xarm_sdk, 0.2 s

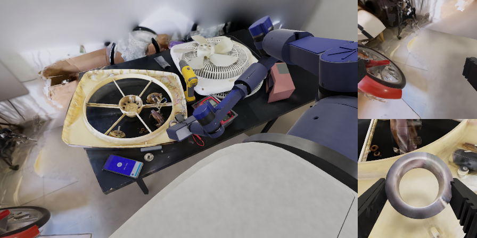R 361 -345 99, 72 -4 -69, -13 -99 -8, 47. L 591 418 54, 83 -2 -56, 0 -100 3, 82. Base. Head -43 53. Camera 23 -54 739, 44 -41 -80, -68 -73 0
right.set_servo_cartesian([361.2, -345.4, 99.0, -173.3, -45.7, -12.3])
right.set_gripper_position(485)
left.set_servo_cartesian([591.4, 418.0, 54.1, 177.0, -55.9, 2.3])
left.set_gripper_position(850)
base.move(0.0, 0.0, 0.0)
head.move(-43.0, 53.0)

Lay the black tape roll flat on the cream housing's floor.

right.set_servo_cartesian([364.6, -346.3, 92.1, -173.5, -45.9, -12.1])
right.set_gripper_position(20)
left.set_servo_cartesian([591.3, 418.1, 54.4, 177.0, -55.9, 2.3])
base.move(-0.1, -0.1, 0.0)
head.move(-42.9, 52.9)
